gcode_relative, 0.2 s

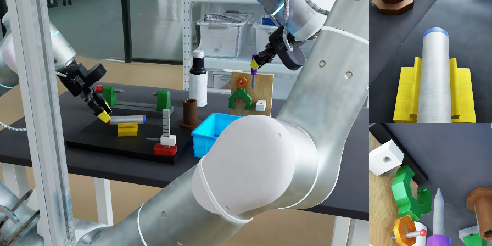R 696 -232 218, 37 62 -69, -86 51 0, 16. L 538 178 79, 22 -53 -82, -93 -37 0, 50. Camera -563 -394 560, 88 27 -39, 29 -96 -1

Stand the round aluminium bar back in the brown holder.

T1 G91 G1 X0.0 Y0.0 Z0.0 A0.0 B0.0 C0.0 S0.0
T2 G91 G1 X2.3 Y-5.8 Z-9.1 A0.0 B0.0 C0.0 S51.9
